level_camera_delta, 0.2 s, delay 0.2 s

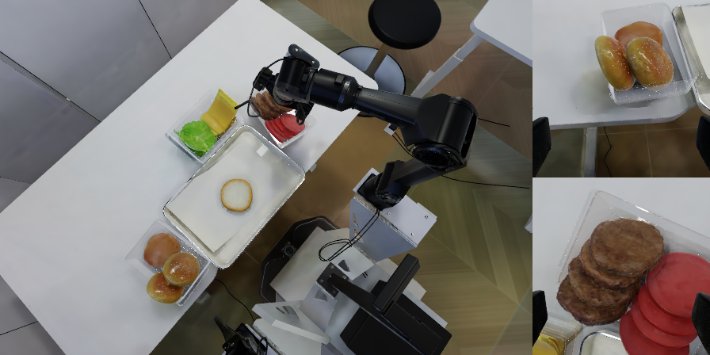R 37 592 360, -5 91 41, 83 27 -49, 100. L -137 589 -216, -61 60 52, 68 7 73, 100. Camera 745, 0 97 23, 100 0 0

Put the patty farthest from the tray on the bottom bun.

R500511509502517499500
